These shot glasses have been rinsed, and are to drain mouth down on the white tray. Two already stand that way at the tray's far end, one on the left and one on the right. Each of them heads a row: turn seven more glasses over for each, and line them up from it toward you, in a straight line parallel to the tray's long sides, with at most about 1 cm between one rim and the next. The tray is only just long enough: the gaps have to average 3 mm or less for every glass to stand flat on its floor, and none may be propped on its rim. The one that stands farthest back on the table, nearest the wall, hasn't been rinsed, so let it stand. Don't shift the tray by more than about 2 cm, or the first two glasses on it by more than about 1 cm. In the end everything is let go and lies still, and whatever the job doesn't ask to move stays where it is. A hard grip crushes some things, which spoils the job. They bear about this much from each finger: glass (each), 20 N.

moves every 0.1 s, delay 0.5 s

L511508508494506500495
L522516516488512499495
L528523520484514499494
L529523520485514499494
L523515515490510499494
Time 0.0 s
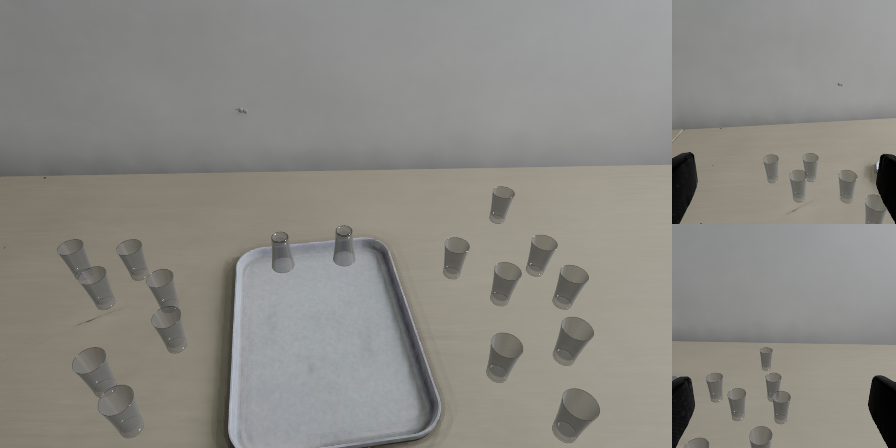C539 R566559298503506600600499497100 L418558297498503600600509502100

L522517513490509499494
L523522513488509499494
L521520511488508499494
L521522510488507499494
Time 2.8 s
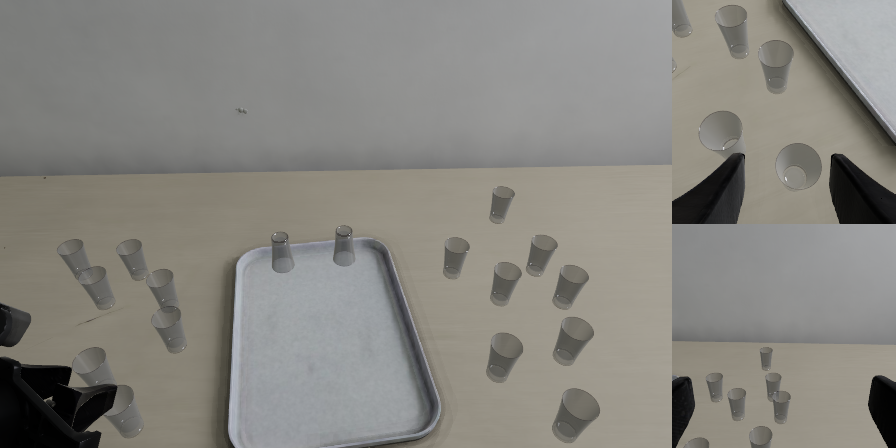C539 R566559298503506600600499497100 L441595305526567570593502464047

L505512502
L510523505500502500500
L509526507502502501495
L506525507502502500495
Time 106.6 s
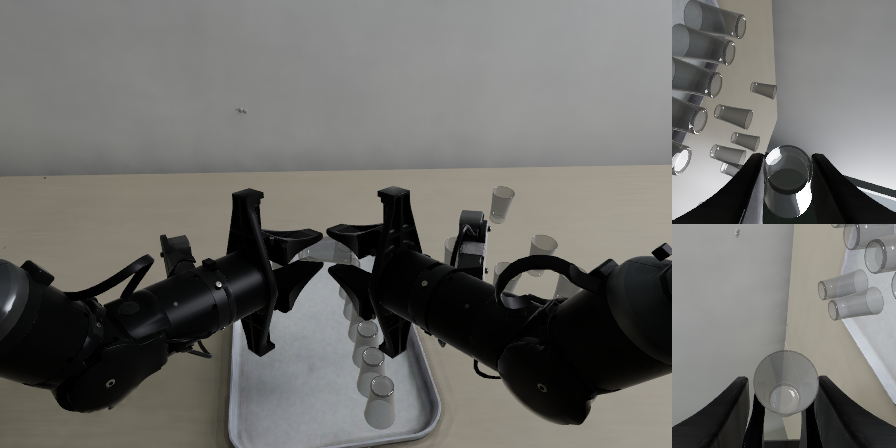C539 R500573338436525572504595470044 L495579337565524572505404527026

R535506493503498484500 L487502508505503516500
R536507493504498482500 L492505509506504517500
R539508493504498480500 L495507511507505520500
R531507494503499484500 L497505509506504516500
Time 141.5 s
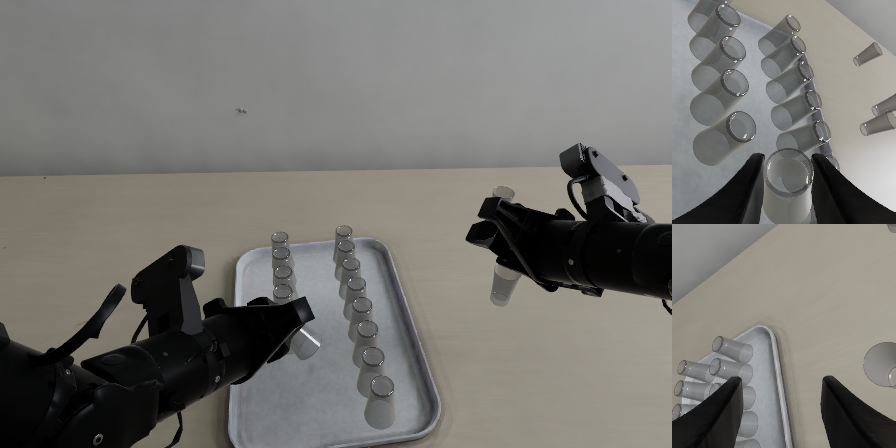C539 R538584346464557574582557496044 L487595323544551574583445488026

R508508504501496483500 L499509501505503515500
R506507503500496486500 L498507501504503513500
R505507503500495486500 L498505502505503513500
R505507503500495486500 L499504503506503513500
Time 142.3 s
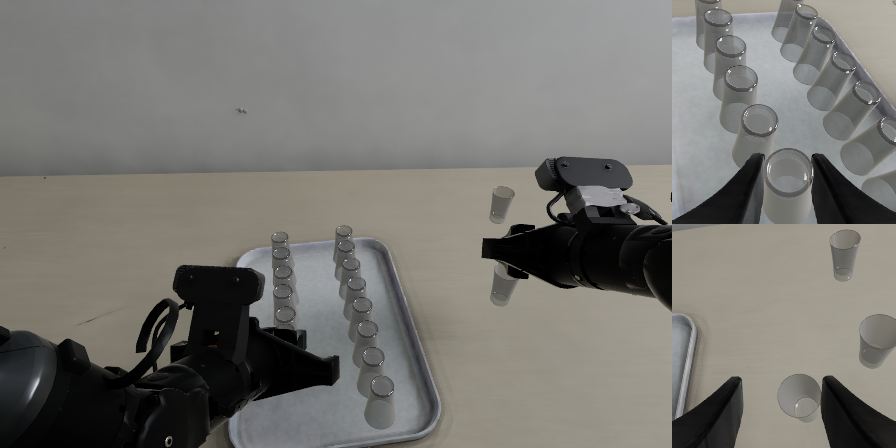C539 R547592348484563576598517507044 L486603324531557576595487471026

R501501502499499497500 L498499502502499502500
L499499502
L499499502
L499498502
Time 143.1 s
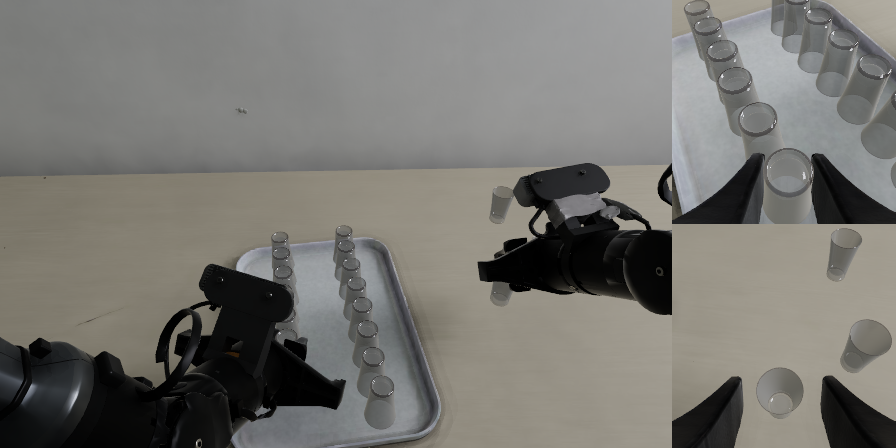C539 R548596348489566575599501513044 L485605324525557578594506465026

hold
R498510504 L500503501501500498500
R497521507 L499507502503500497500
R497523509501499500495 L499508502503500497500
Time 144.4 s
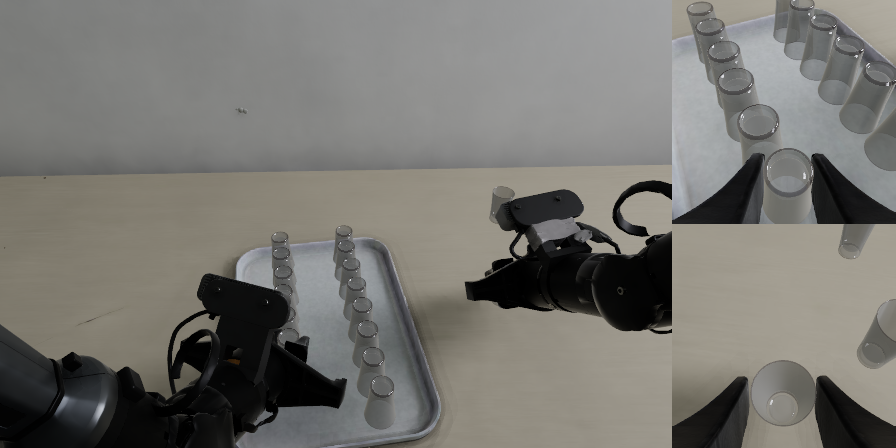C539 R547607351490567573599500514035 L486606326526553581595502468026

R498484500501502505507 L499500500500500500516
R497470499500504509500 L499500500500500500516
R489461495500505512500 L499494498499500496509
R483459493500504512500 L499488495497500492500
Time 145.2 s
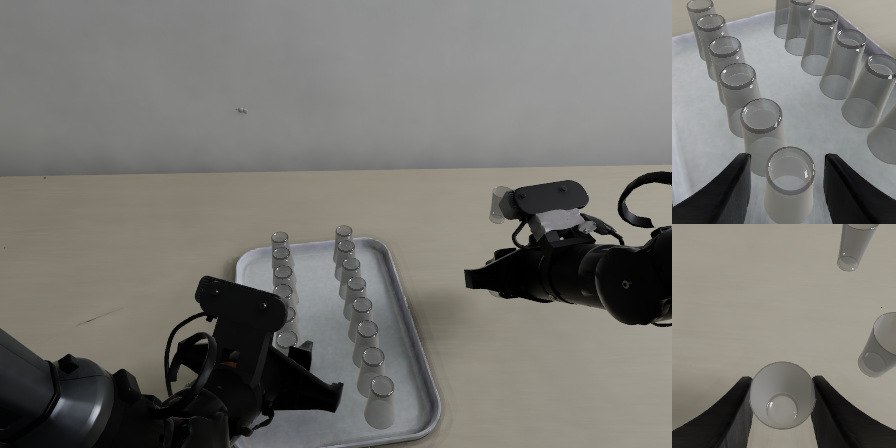C539 R546599352487565575599507511032 L485607325527554580594503467041

R463475484495504519500 L497469494492497479511
R476484489496503513500 L498480496494498486505
R477487490496504513500 L498482500494497486500
R474488488496504515500 L496481504494496484500
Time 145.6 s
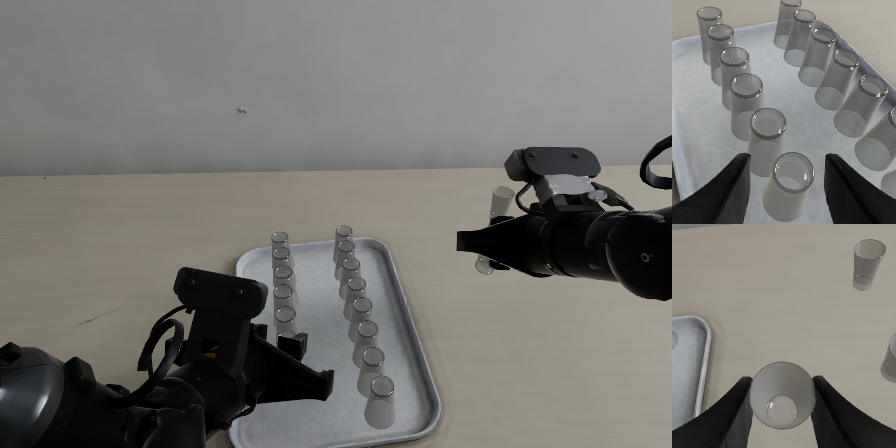C539 R537587349480563575597522507032 L484600323533553578594489468041

R469487487495504519500 L495479508492494481500
R468488487494505521500 L496480511492493480500
R470489489495505521500 L499484514492493480500
R471490490496504521500 L502484517492493480500
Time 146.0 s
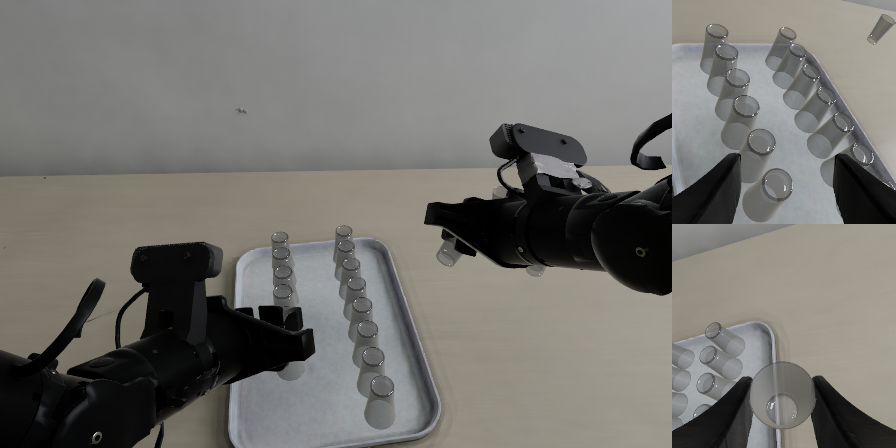C539 R527581346472562573592538503032 L483591323540550577591469473051

R473491491496504522500 L506485518493494480500
R475495490495504522500 L508488517493494480500
R477500490495503521500 L511491515492495479500
R479503491494502520500 L513495514492495479500
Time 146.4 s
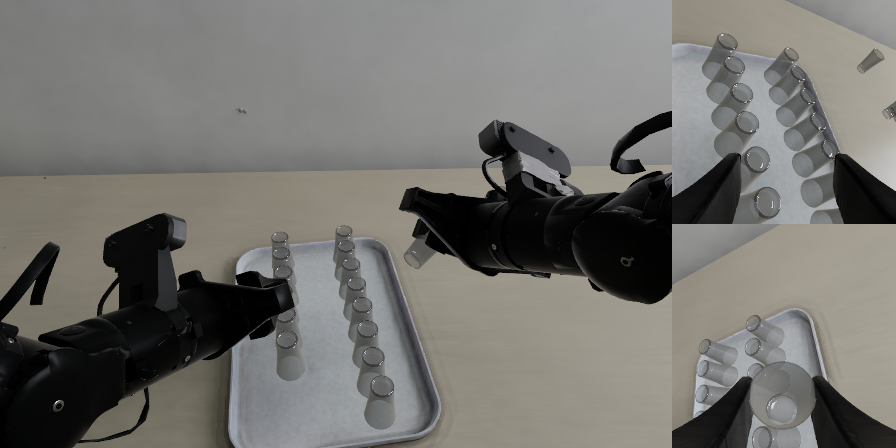C539 R517577342464560571582557494032 L481586326543548576584448485051

R481504492494502520500 L515495513493496478500
R482504492494503521500 L516494511494496478500
R483505492494503521500 L516493509494496477500
R484505493494503521500 L516493507494496476500
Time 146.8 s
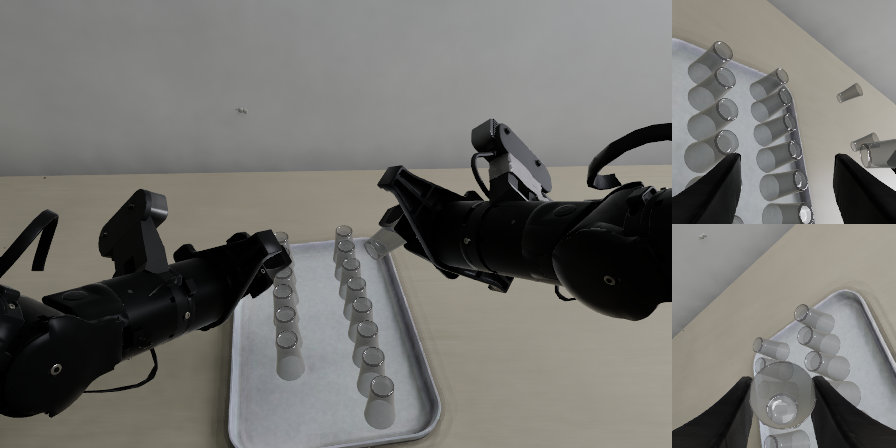C539 R509572341453551572565575488032 L483582331547545576571429498051

R486505495494504521500 L515494506494496476500
R488505496494504519500 L514494505494496478500
R493504496495503514500 L511493504496498484500
R495504497496503512500 L510493504497498486500
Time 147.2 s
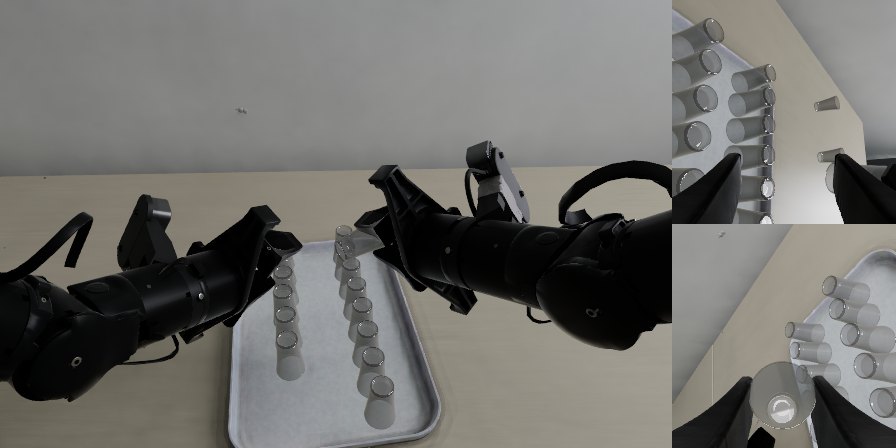C539 R503572339444543571546587483032 L488582334553540575551415509051

R495505497496503512500 L510494503497498486500
R495505497496503512500 L510495503497498486500
R495505497495504513500 L510494502497498485495
R495505497495504514500 L511494501496498484495
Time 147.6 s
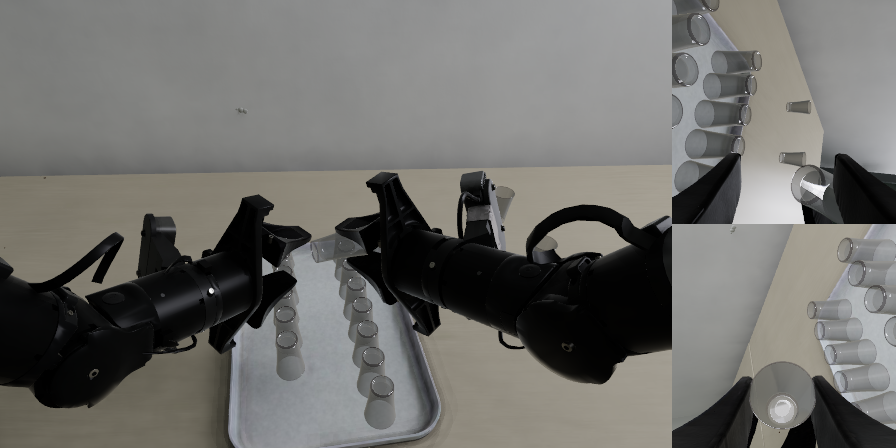C539 R499572339438534571525594477032 L491581335557533575529406520051

R497505498496503511500 L510494501497499487494
R499504498497502506500 L508495501499499492494
R501503498 L506496501501500497494
R502503498 L505496501501500499494
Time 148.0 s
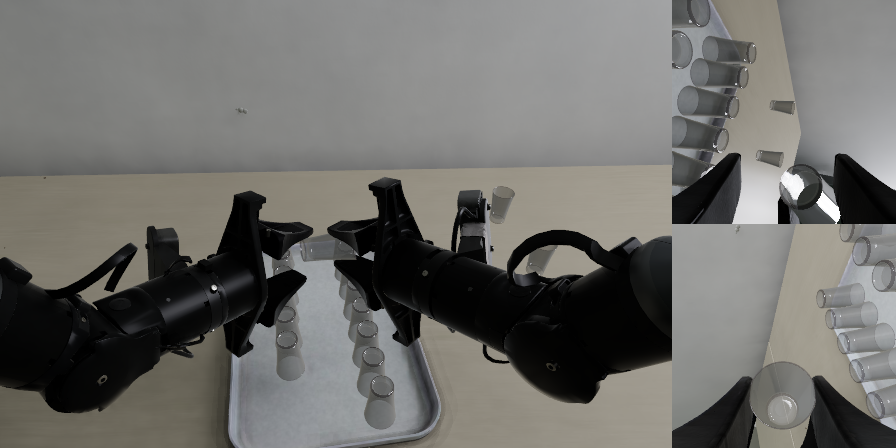C539 R497573339436528572512596473032 L493580336559529576514404525049

R502503498 L505496501
R503503499 L504497501
R502502499 L503498501
R502502499
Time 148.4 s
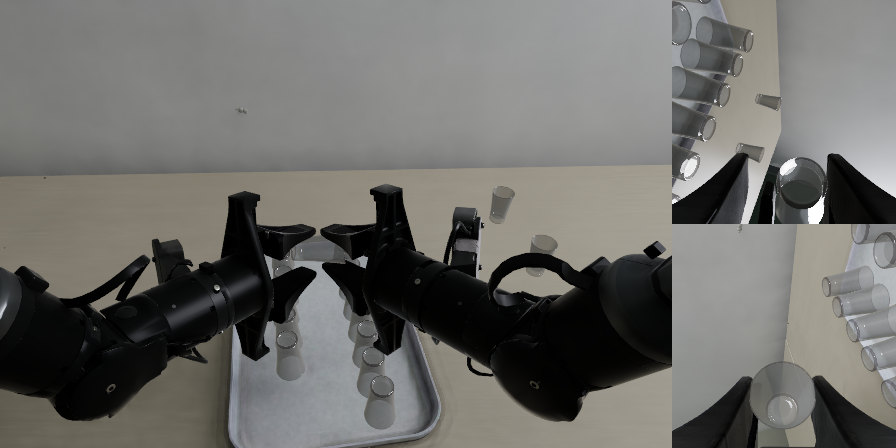C539 R496573339435524572502595470032 L494580336561525576504404529041

R501501499
hold
hold
hold
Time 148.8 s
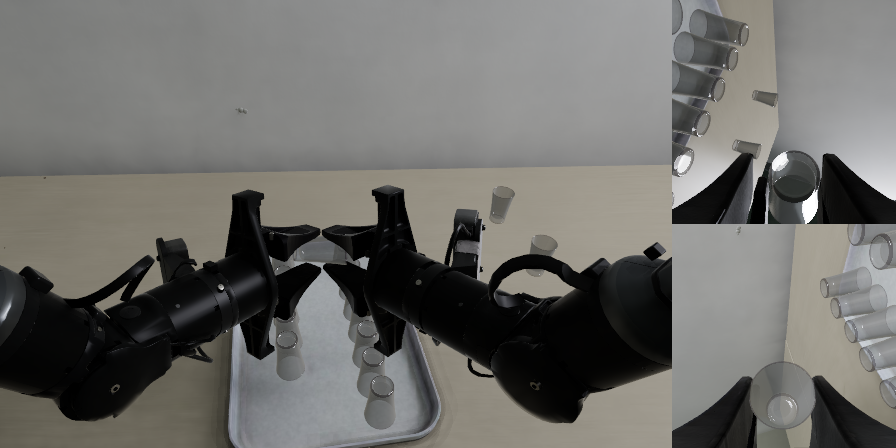C539 R496574338436524573502595470032 L495579336561524575503404528038

L499501498500501500495
L499501497500501500495
L499501497500501500494
L499501497500500500494
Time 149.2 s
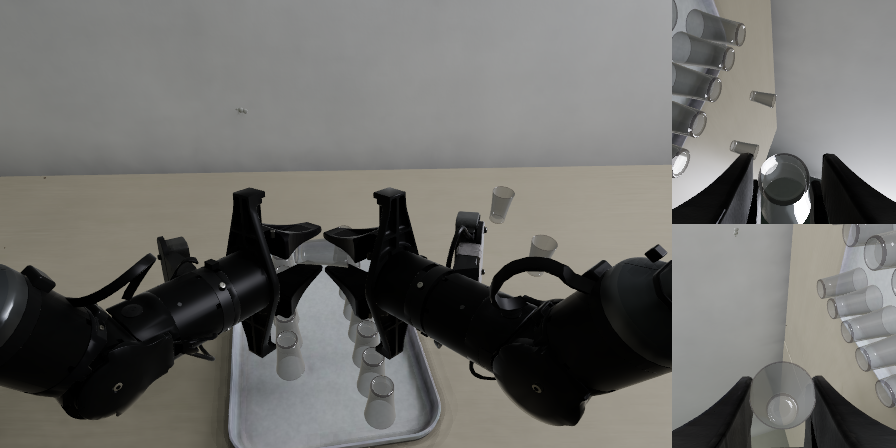C539 R496574338436525573502595469032 L495578336561523576503404528038

L499501497500500500494
L499501497500501500494
L499501498500501500495
L499501498
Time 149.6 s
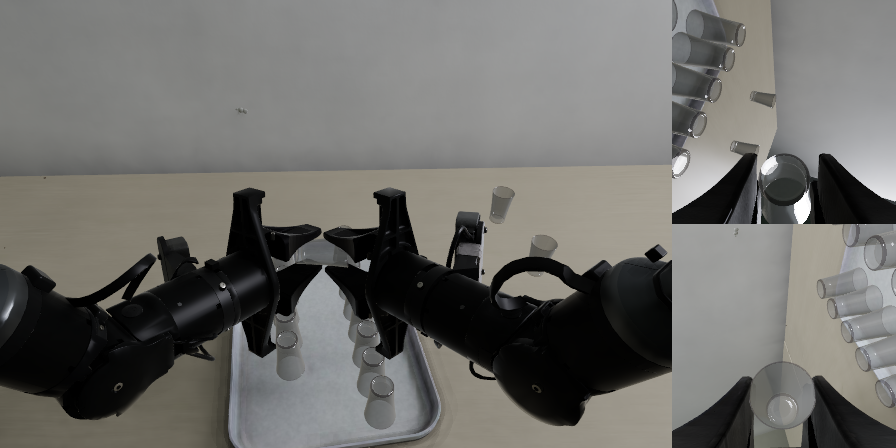C539 R496574338436525573502595469032 L495578336561523576503404527032

R515498502501498496514 L491499496502499504500
R529497505502497492513 L483496495504499509500
R526497505501497493507 L486496496503499509507
R527498507501498491500 L487496493503499509500
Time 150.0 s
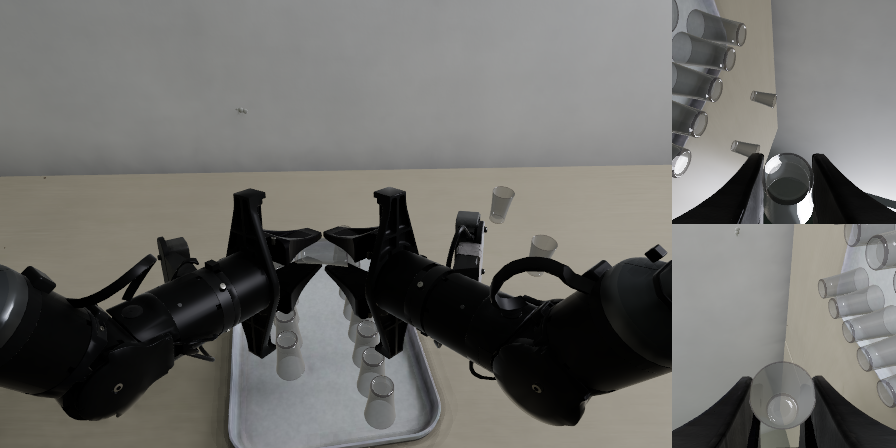C539 R496574338436524573502595469032 L495579336561524576503404527026

R532499509502499490500 L485497490503500510500
R538500511502500488500 L483498487504500512500
R540502512502499486500 L487500484504502514500
R541503513503499484500 L491502481505503515500
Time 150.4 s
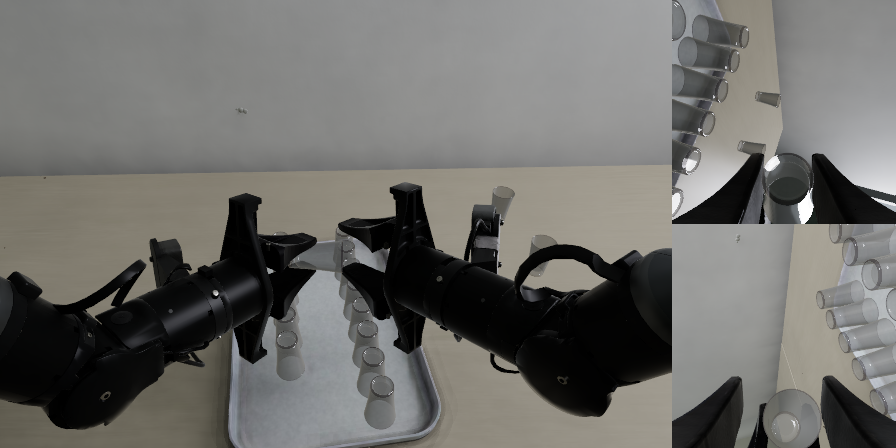C539 R503573340436527572506595471044 L493578334560525576510403524026

R537503512503499485500 L496503481504504514500
R536501515504499483500 L498506480504505515500
R537500517505498481500 L500508480504506517500
R531500515505498483500 L500507484504505514500
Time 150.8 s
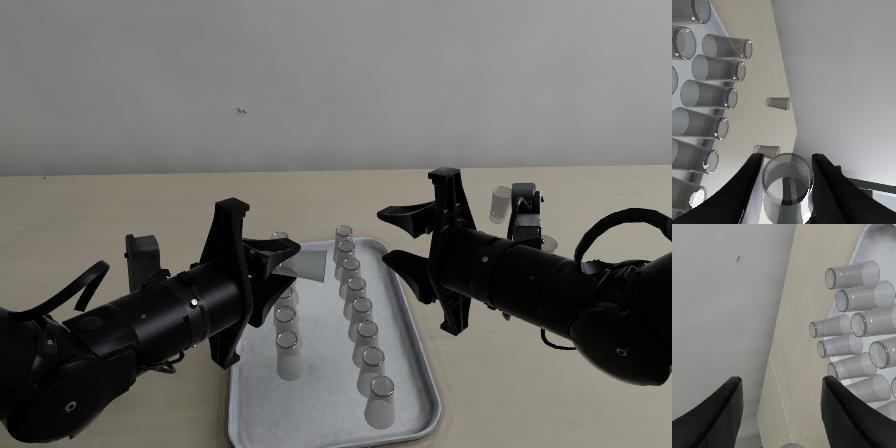C539 R513573343439532573517595472044 L488578330557529577521404520026

R533502516506498481500 L501510485504505516500
R536503518506498479500 L501513485505506518500
R528501515505499483500 L501510489504505514500
R528504514505498481500 L501511490504504515500
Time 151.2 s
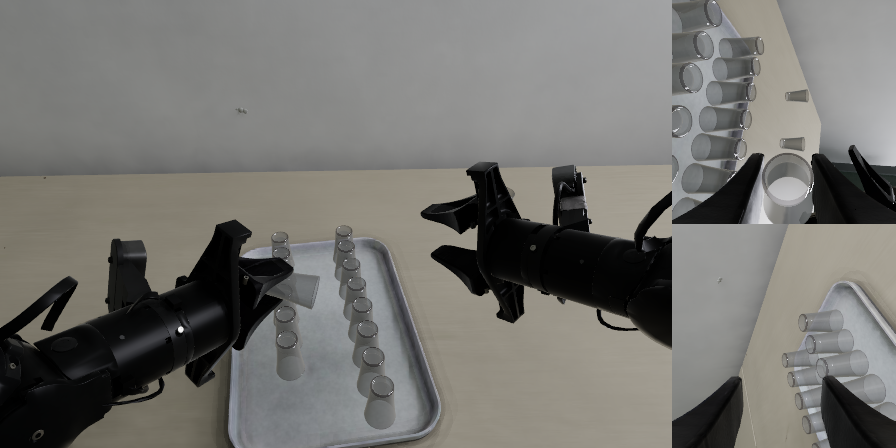C539 R525575347445541573532591474044 L488581323557534575538408513026

R531506515505498479500 L501513490505505517500
R536507518506499476500 L502517491505505521500
R536510518506499474500 L501520492506505522500
R534511518505499473500 L501521494506505523500
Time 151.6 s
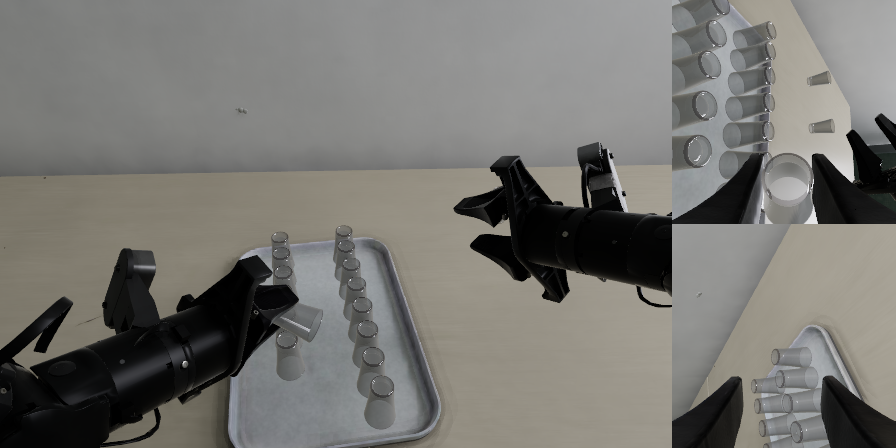C539 R535577351451547574549584478044 L488585319555540573555416505026

R534511518505500473500 L502519497506505523500
R533510517505501474500 L503517499507505522500
R532509516504501474500 L503517500507505522500
R529509515503500474500 L502515501507505522500
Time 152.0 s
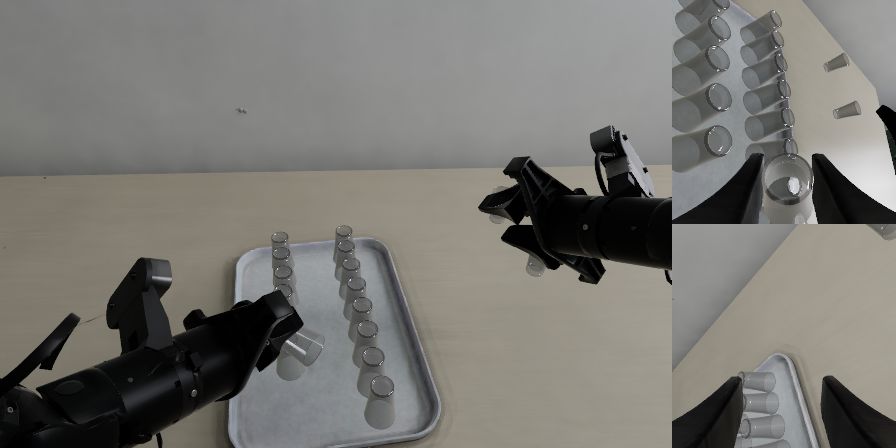C539 R543580354461553575567572484044 L488590315551546573570429495026

R527510514502499475500 L501513502507505522500
R522511512500498476500 L501511502507505522500
R518511510499497478500 L501510502507505520500
R512508507499498484500 L502507502505503514500
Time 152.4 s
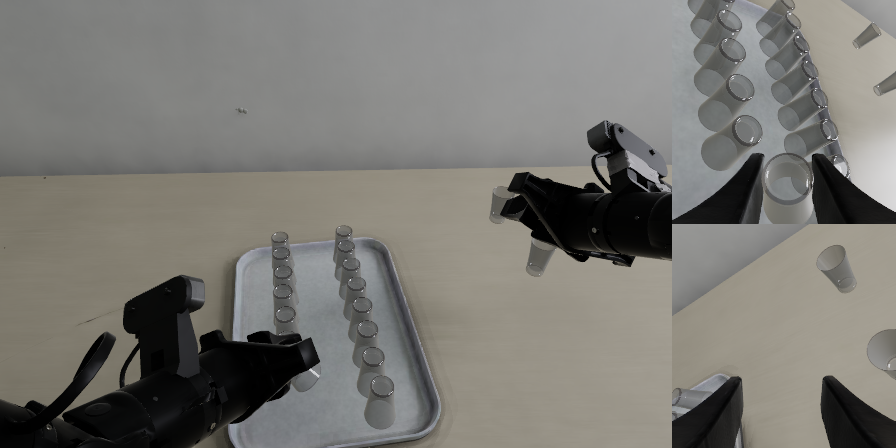C539 R552585358476558578585551488044 L488596314543552574586450485026

R509507506499497486500 L502505503505503512500
R507507505499497487500 L502503504505502511500
R506507505499496487500 L502502504505503512500
R504505504499497491500 L502501503504502508500
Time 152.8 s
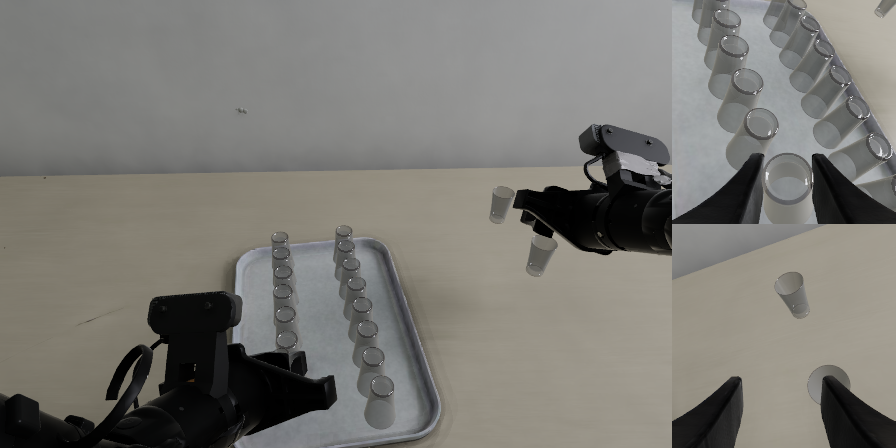C539 R560589361490562578596528491044 L487601314535556575594475475026

R503505504499497491500 L501501503504502508500
R503506504498496490500 L502502503504502509500
R502507504498495489500 L502502503504502511500
R502505504498497493500 L502501503503501507500
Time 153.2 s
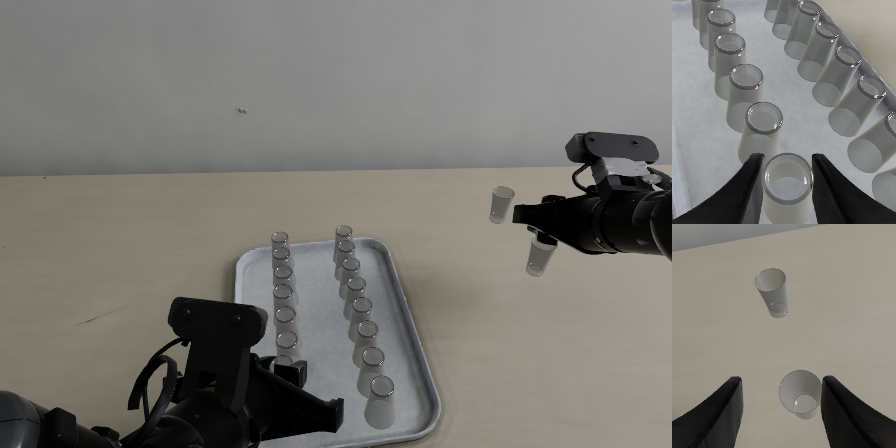C539 R562593362496564577599513494044 L486603315530557577595490471026

R501503503499498496500 L502499502502500503500
R500500503 L502498502
R499499503 L503498502
R499499503 L503498502
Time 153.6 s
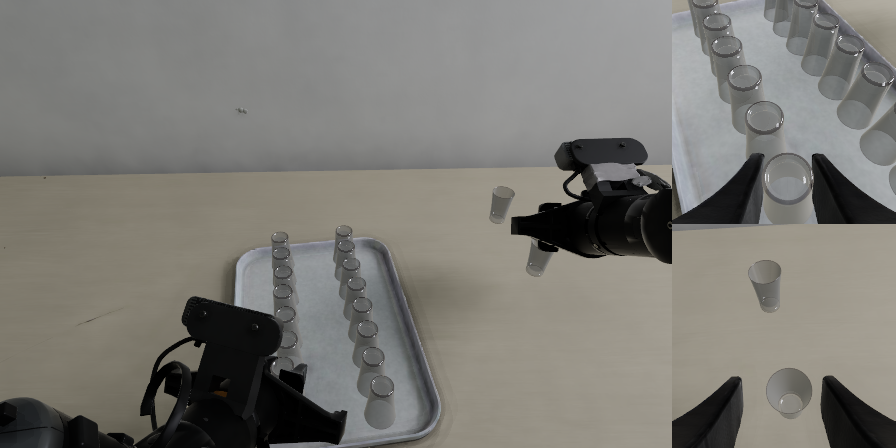C539 R563595362500565576600503498044 L486605315526557578594502467026

R500499503 L503498502
R500500502 L502498501
hold
hold
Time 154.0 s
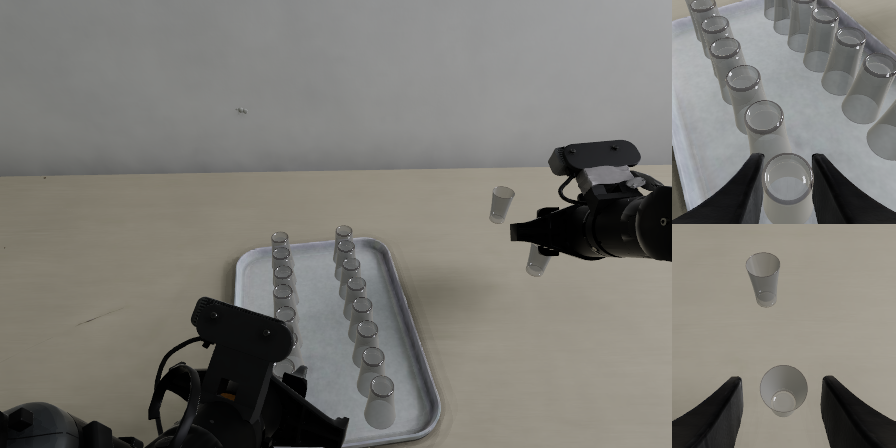C539 R563596362500566575600501499044 L486605315524557579594506467026

hold
hold
hold
R500510504 L500504502
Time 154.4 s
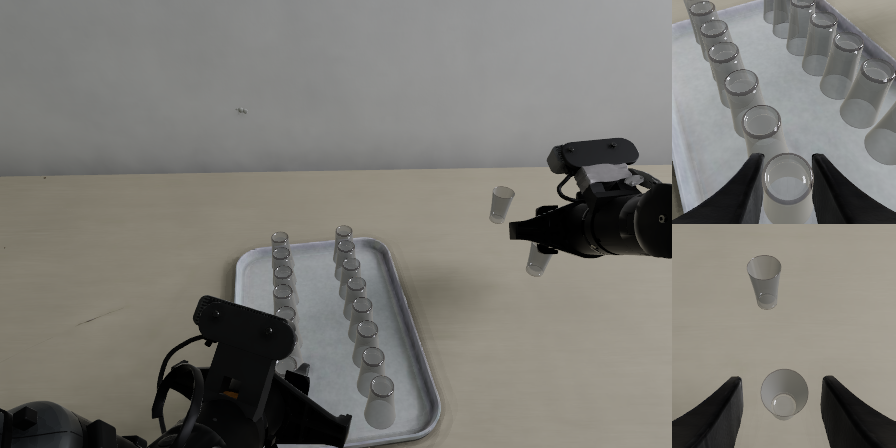C539 R563596363500566575600500499044 L486605316524556579594506467026

R501520508 L500507504499500500500
R501522510501501500495 L499508505
R501519510502501500495 L500506505
R501511509502500500494 L500503504
R501507507 L500501502
R501502505502501501494
R500499504502501501494
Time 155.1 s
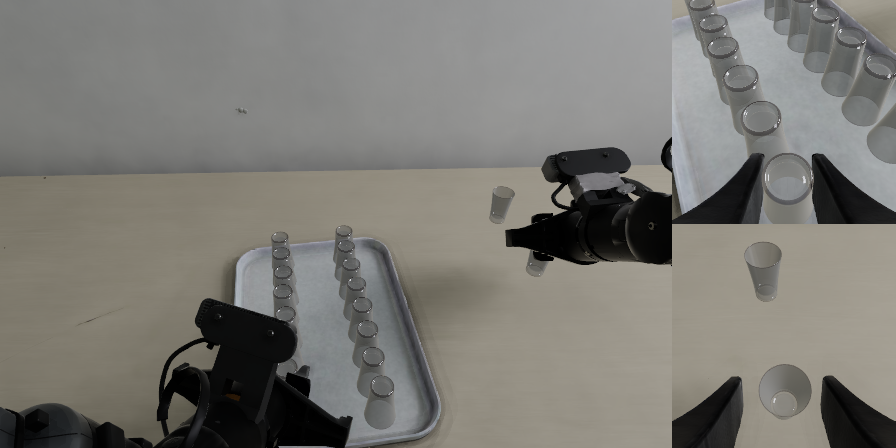C539 R563602364500568574600500499043 L486606316524557579594506467026

R500497503502500501494
R500496502
R500497502
R501497502
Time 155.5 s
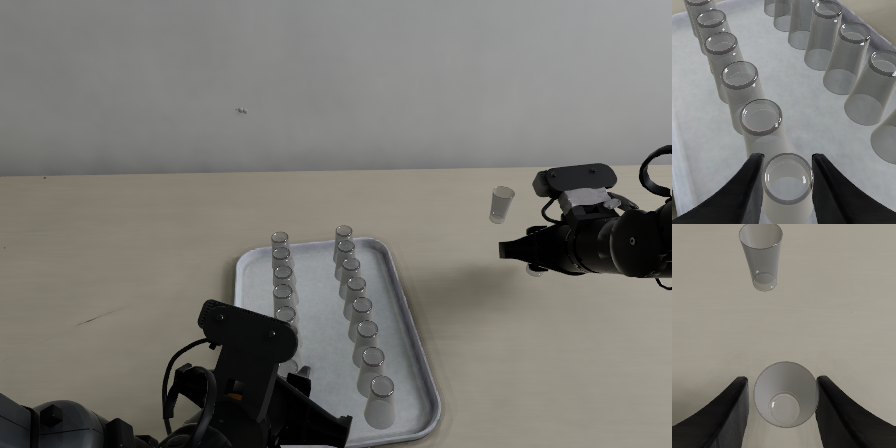C539 R563607365501568574600499500035 L486607317524557579594506467026

R497483499502502504500 L500501500499500500516
R494469496502504507500 L500501500499500500516
R493468495501504507500 L500501500499500500509
R486470489500503508500 L500494497498501497500
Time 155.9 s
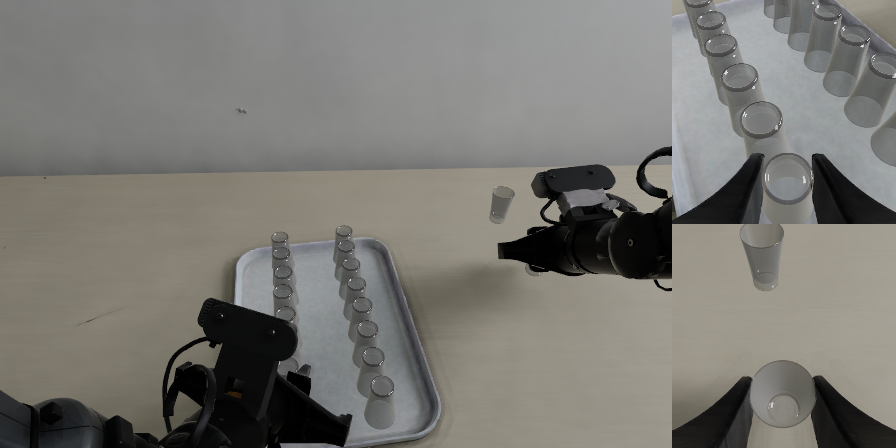C539 R563607366500567574600500500032 L486607317524557579594506467026

R477473485499502509500 L499488494496501493500
R474474483498501510500 L498484492495501491500
R470478480497501511500 L496480492495501488500
R468482477496502513500 L495477492495500487500
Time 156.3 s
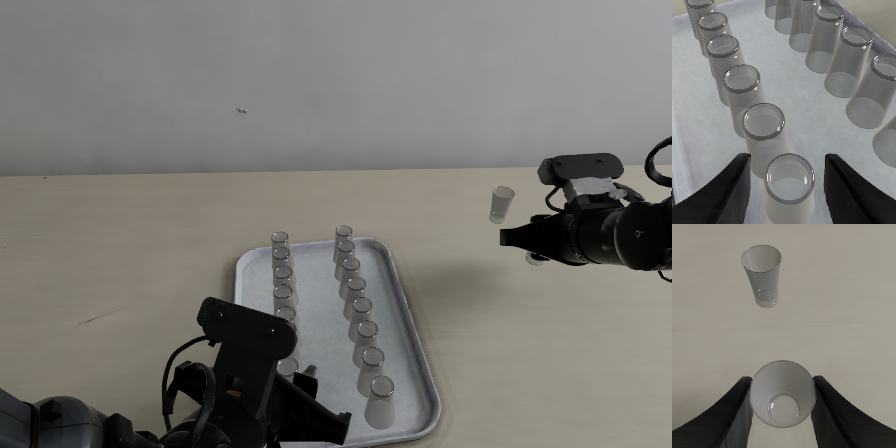C539 R562599366500564576600505496032 L486607317524557579594505467041

R468485477496501512500 L495476492496500486500
R467487476496501513500 L495476496496498485511
R465488476496502514500 L493476500495497484511
R468491478496502513500 L493479502495497486505
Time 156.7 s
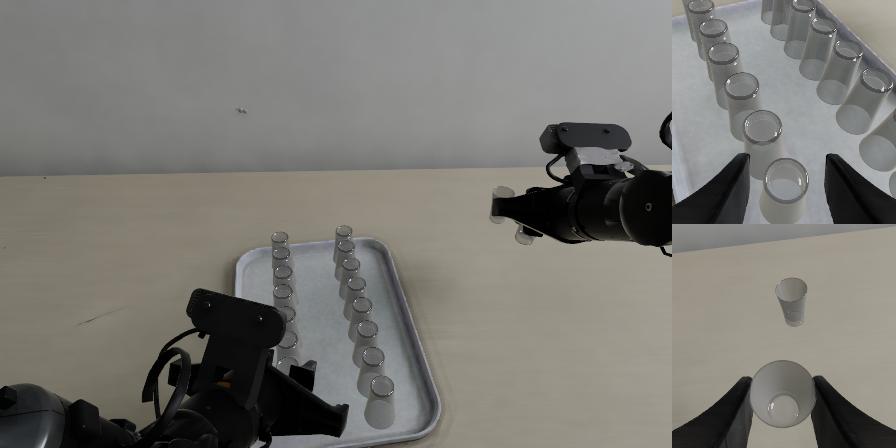C539 R554588364494563577598516494032 L486602316530557576594496467041

R467493478495501513500 L493481506495495486500
R466493477495502516500 L492482509495494485500
R473495480495502514500 L493486508495495487500
R471496479496502515500 L494487512495494486500
